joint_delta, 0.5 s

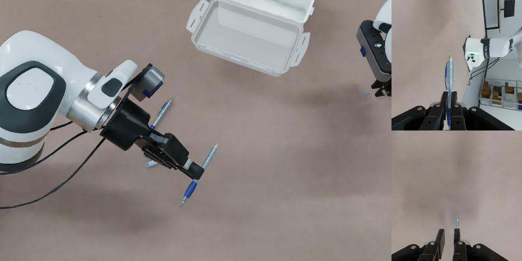R joints 29 13 -15 -141 11 153 -96, 466 -422 48, 0 1 -100, 98 18 0, 17. L joints 28 66 -77 -141 -20 171 21, 226 -7 160, -43 -81 -41, -26 -32 91, 8. Camera 0 -3 799, 43 -1 -90, 0 -100 1

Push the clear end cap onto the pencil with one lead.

R497533502527504501498499 L500500500500500500500497
